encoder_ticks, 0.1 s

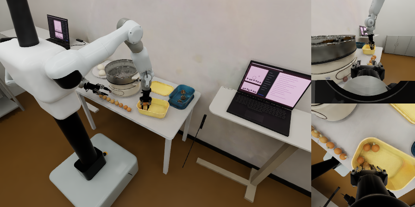R joints 45 75 -145 82 119 -28 -22, 429 -268 34, -17 0 -99, 68 -72 -12, 35. L joints 71 -46 -5 -100 -20 -4 35, 365 56 104, 41 -86 -31, -90 -43 -1, 57. Camera -252 -836 913, 61 42 -68, 57 -82 0
2559,2898,404,2981,3397,1731,1797,35,2855,1525,1985,911,1823,1997,2444,57

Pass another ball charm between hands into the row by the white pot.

2612,2898,397,3004,3391,1709,1776,23,2857,1494,2005,880,1849,2039,2402,63
